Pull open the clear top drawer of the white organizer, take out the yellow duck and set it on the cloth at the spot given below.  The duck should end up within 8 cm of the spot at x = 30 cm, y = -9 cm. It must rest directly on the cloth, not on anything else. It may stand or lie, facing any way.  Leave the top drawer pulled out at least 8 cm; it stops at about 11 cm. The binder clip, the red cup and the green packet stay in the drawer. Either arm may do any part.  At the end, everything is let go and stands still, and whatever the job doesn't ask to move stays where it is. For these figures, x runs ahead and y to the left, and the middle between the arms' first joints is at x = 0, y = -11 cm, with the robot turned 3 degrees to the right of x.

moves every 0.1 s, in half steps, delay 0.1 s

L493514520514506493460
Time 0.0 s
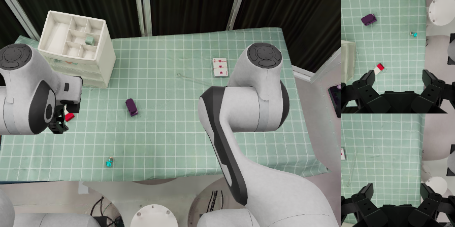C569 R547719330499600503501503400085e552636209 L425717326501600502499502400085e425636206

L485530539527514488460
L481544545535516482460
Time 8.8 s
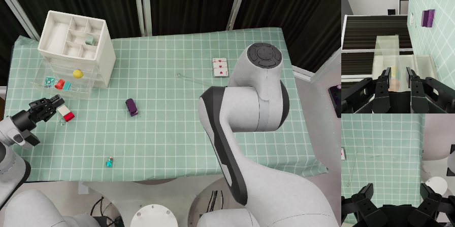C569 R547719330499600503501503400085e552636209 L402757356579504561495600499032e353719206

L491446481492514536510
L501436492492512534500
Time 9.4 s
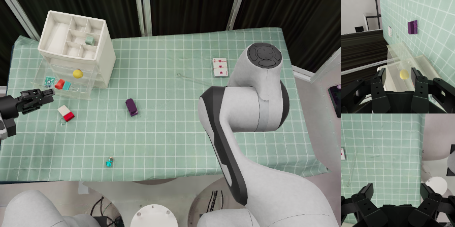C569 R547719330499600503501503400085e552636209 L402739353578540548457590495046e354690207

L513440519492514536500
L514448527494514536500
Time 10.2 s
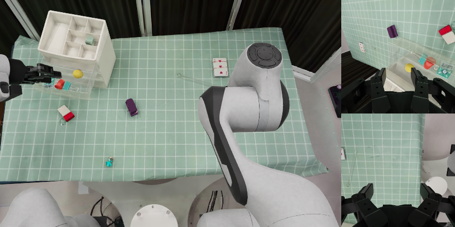C569 R547719330499600503501503400085e552636209 L408726362555579527418557500046e363659228

L519532541494514534500
L517542545494514534500
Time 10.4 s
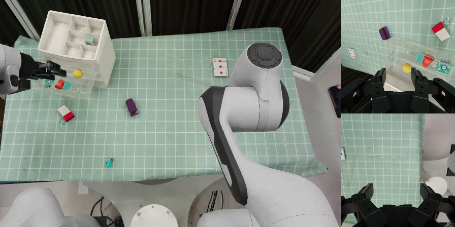C569 R547719330499600503501503400085e552636209 L410729366545586522411546503046e367653236

L515542541496512530500
L510528531499508520500
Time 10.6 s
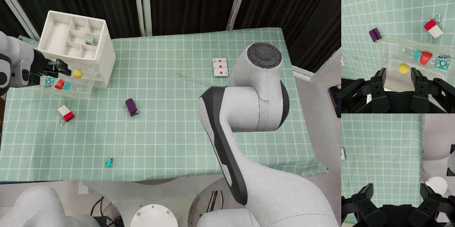C569 R547719330499600503501503400085e552636209 L412733370535592518406535507046e371648244

L508522525499506516500
L507520522499506516500
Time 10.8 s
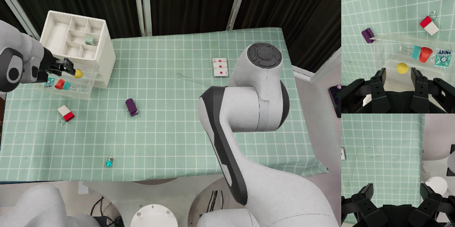C569 R547719330499600503501503400085e552636209 L413736372529594516404528509046e375645249

L512520525499508518500
L515512523499506514500
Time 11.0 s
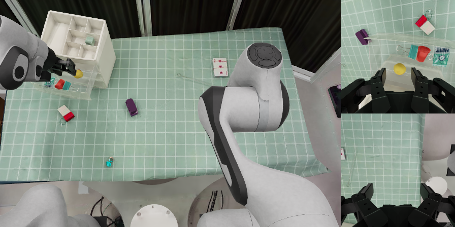C569 R547719330499600503501503400085e552636209 L413739374523596515403522511046e378643253

L503506512499504508500
L501504512499504508500
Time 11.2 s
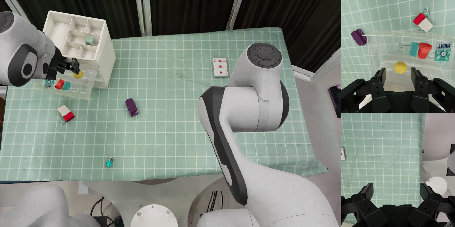C569 R547719330499600503501503400085e552636209 L415740375519597514402517512046e381642256

L505502514499506510500
L513502519497506514500
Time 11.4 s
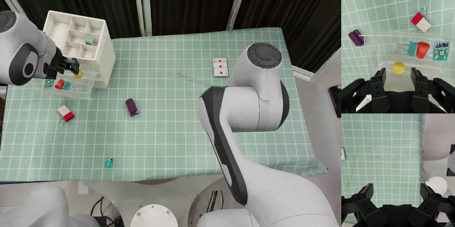C569 R547719330499600503501503400085e552636209 L414741376516598513402515514046e382641257

L513502517497506514500
L507502516497504514500
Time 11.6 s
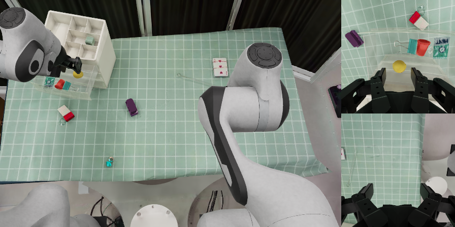C569 R547719330499600503501503400085e552636209 L415741378512599511402510516046e385640260

L505502512499502508500
L505500508
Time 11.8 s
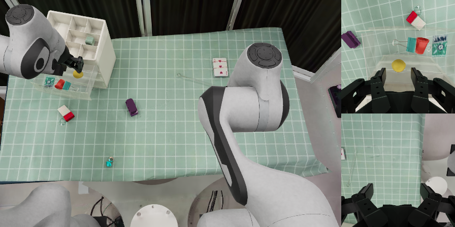C569 R547719330499600503501503400085e552636209 L416742379507599510402505517046e388639262

L504498504
L502498502
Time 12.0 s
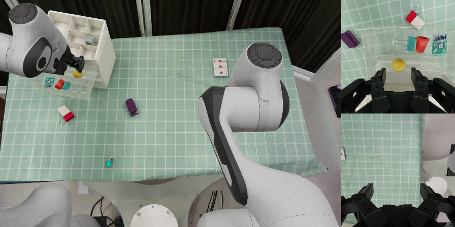C569 R547719330499600503501503400085e552636209 L416742379506599510401505517046e388639263

L504496504
L506496504
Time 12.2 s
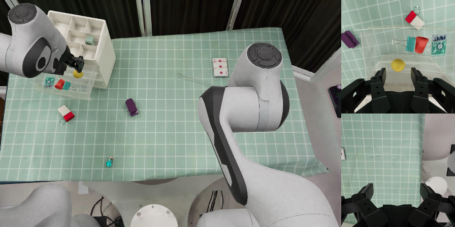C569 R547719330499600503501503400085e552636209 L415742379506599510401505517046e388639263

L504498502
hold
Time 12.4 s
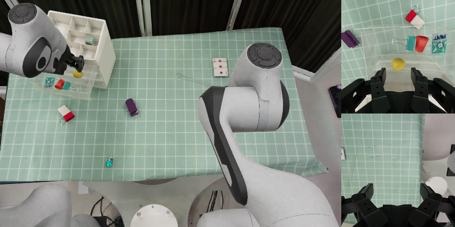C569 R547719330499600503501503400085e552636209 L416742379506599511402505517046e388639263

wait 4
L502522502498502502500
L502538504496502504500
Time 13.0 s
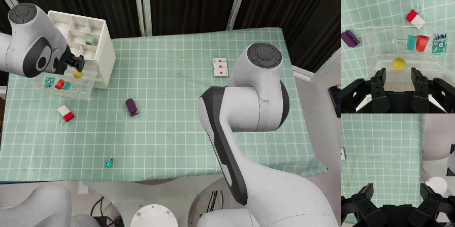C569 R547719330499600503501503400085e552636209 L416742379507599510402505517046e388639264

L501538508496500504500
L499526510498500504500
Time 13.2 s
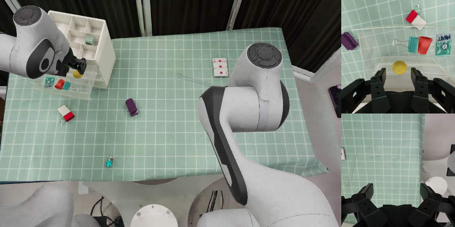C569 R547719330499600503501503400085e552636209 L417746379506599508402504518046e388640266

L496522506
L498526502
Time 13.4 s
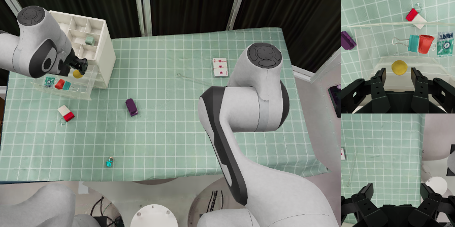C569 R547719330499600503501503400085e552636209 L417748380505600508402503518046e389640268

L500520504500500502500
L498512504
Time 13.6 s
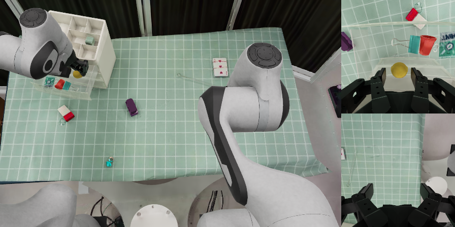C569 R547719330499600503501503400085e552636209 L417751380505600507402503518046e388641269

L500512504
L498512504
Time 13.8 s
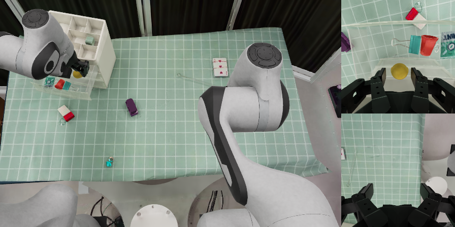C569 R547719330499600503501503400085e552636209 L417752380504600507402503519046e388641270

L498518502
L500516502
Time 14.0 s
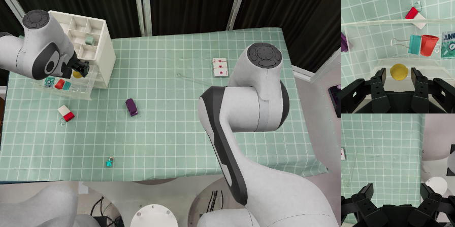C569 R547719330499600503501503400085e552636209 L417753381504600507402503518046e388642271

L498510502
L498504502
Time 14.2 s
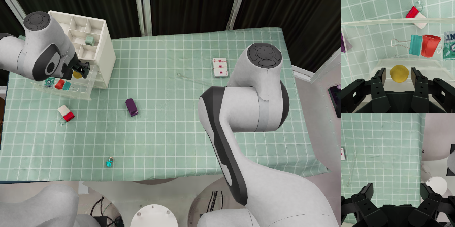C569 R547719330499600503501503400085e552636209 L417755381504600507402503519046e388642272

hold
hold
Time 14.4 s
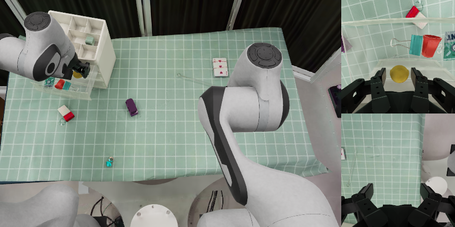C569 R547719330499600503501503400085e552636209 L417755381504600507402503518046e388642272

hold
hold
hold
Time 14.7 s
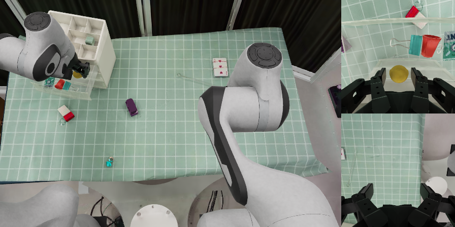C569 R547719330499600503501503400085e552636209 L417755381504600507402502518046e388642272

hold
L500500500500500500460
L500500500500500500460
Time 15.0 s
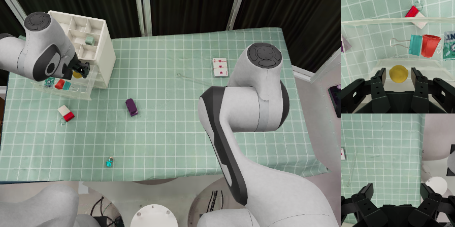C569 R547719330499600503501503400085e552636209 L417755381504600507402502518045e388642272

L500500500500500500460
L500500500500500500466
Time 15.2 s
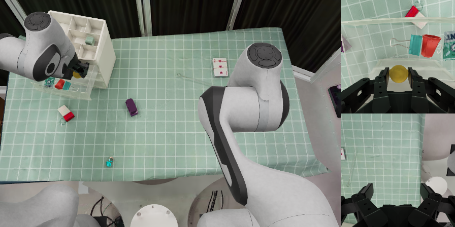C569 R547719330499600503501503400085e552636209 L417755381504600507402502518030e388642272

L500500500500500500474
L500500500500500500474
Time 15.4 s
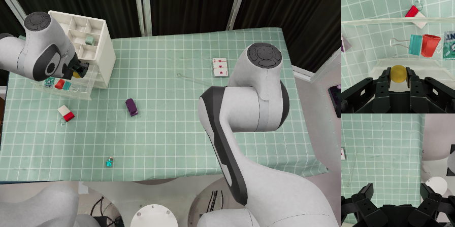C569 R547719330499600503501503400085e552636209 L417755381504600507402502518026e388642272

L504478494498500500474
L511458491
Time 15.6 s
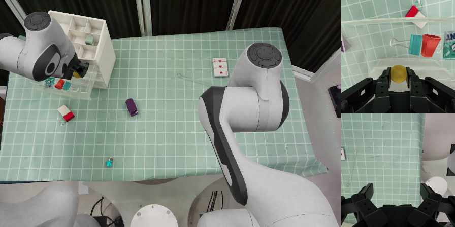C569 R547719330499600503501503400085e552636209 L417755381504600507402502518026e388642272

L523426479
L536412470
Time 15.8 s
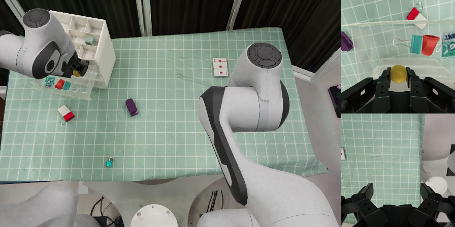C569 R547719330499600503501503400085e552636209 L418750380504600507402503518026e389641269

L555418455496502500490
L565430448
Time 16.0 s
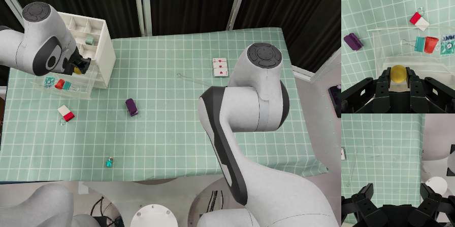C569 R547719330499600503501503400085e552636209 L423741377504600507402502519026e392637264

L565470448
L559500452
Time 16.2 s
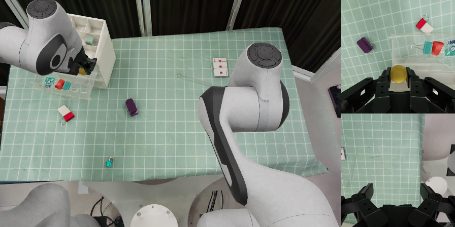C569 R547719330499600503501503400085e552636209 L430734372504600506402503519026e393636260

L553520453498500500490
L551524459
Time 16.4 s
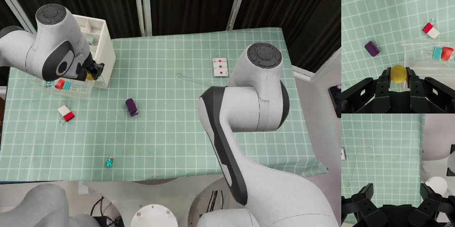C569 R547719330499600503501503400085e552636209 L436736367504600505402503519026e394635258

L545532461
L543544461498500500490
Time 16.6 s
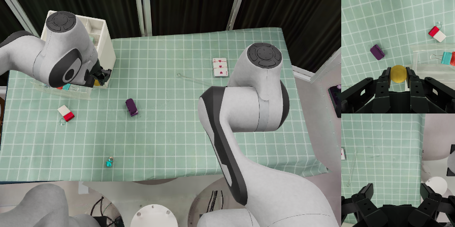C569 R547719330499600503501503400085e552636209 L441738363504600504402503519026e394635257

L539546460
L540544465
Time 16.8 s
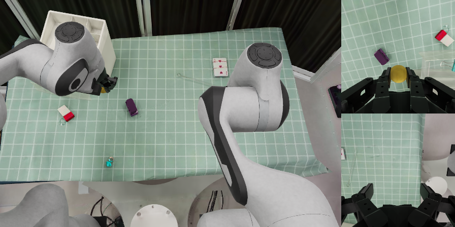C569 R547719330499600503501503400085e552636209 L445743359504600504402503519026e395634257

L541546463
L537550460500500502490
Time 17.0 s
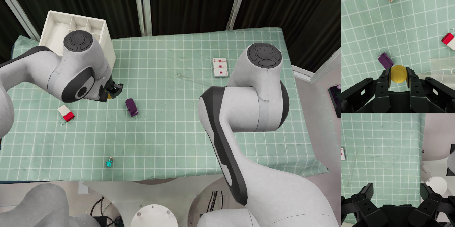C569 R547719330499600503501503400085e552636209 L449747355504600503402503519026e397634258

L537548460
L537548460
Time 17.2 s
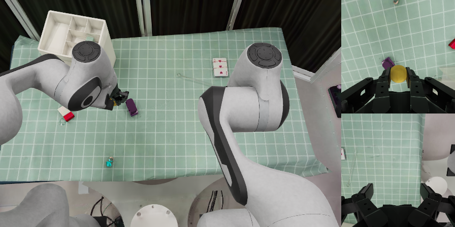C569 R547719330499600503501503400085e552636209 L453752351503600503402503519026e399633259

L537546458498498502490
L535546456
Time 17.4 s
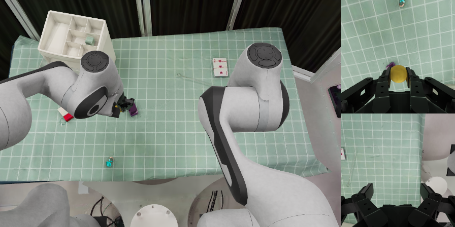C569 R547719330499600503501503400085e552636209 L457757347503600503402502519026e402632260

L537544458
L535546458
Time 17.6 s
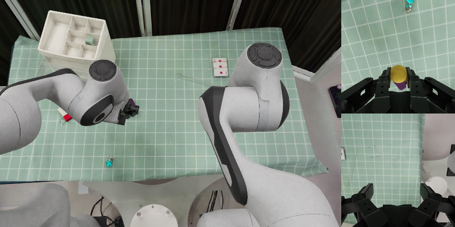C569 R547719330499600503501503400085e552636209 L461762342502600502402502519026e406632261

L533546454
L535542454498500502490
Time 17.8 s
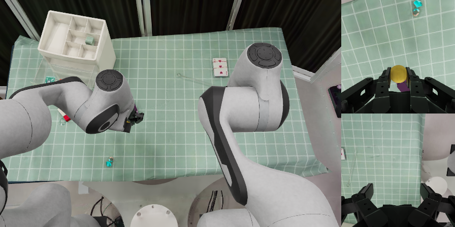C569 R547719330499600503501503400085e552636209 L464766337502600502402502519026e410631262

L537542452
L537542454
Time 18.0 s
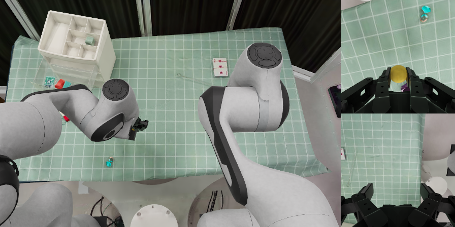C569 R547719330499600503501503400085e552636209 L468770332502600501402501519026e415630263

L533542454
L518524473
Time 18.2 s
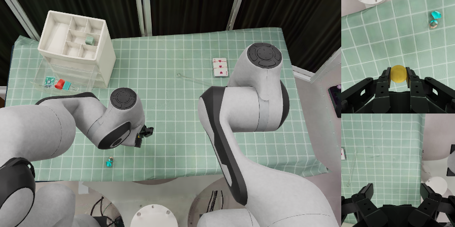C569 R547719330499600503501503400085e552636209 L472775327501600501402501519026e421630263

L513524481498498502490
L513526481
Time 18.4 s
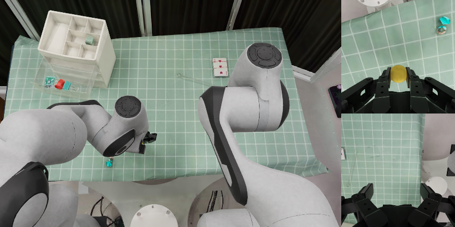C569 R547719330499600503501503400085e552636209 L474777325501600501402501519026e427630263

L518532473
L517526479
